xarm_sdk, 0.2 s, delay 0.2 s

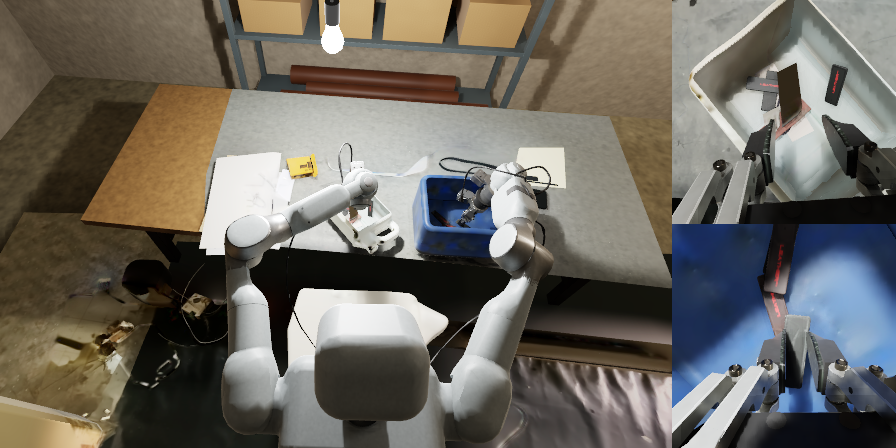R 677 -387 61, 12 15 -98, 76 -66 -1, 20. L 693 2 132, 41 2 -91, 4 -100 0, 39. Camera -115 38 1240, 55 2 -84, 3 -100 -1
right.set_servo_cartesian([677.3, -387.3, 61.0, -179.6, -11.4, 49.0])
right.set_gripper_position(168)
left.set_servo_cartesian([693.2, 2.3, 131.9, -179.7, -24.1, 2.1])
left.set_gripper_position(330)

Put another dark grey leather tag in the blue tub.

right.set_servo_cartesian([681.0, -390.4, 45.5, -180.1, -11.0, 49.5])
right.set_gripper_position(281)
left.set_servo_cartesian([692.6, 2.3, 130.8, -179.8, -24.0, 2.3])
left.set_gripper_position(338)
